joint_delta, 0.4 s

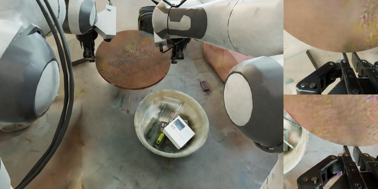R joints 12 20 2 -109 0 128 96, 600 -101 157, -1 2 -100, 99 12 -1, 14. L joints -37 13 33 -122 -11 133 -97, 560 211 155, -1 -2 -100, -99 -15 1, 15. Camera -14 -1 859, 53 1 -85, 11 -99 6

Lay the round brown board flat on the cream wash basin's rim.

R490406510392526524472499 L430420480441539507395499
